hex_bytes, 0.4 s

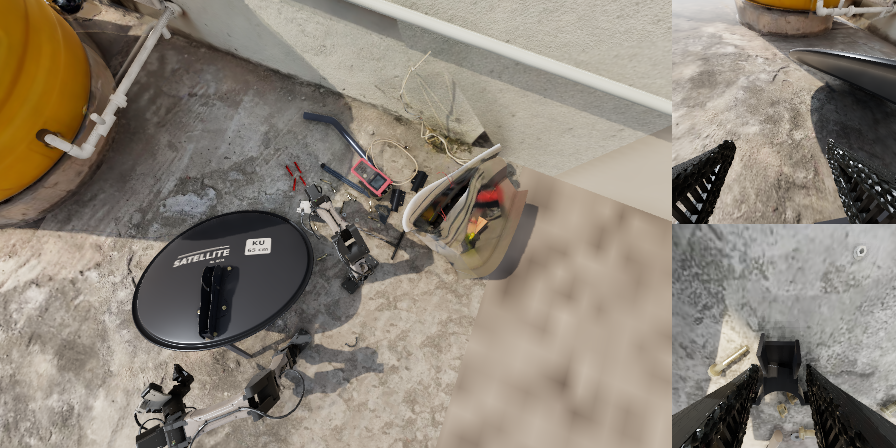R -86 1281 267, -14 99 2, 17 0 99, 51. L -583 1004 -364, -59 55 59, 69 -4 72, 94. Camera 1301, 0 99 17, 100 0 0

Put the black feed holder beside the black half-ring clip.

7FE7FA80A80080080071D800800800800800800000
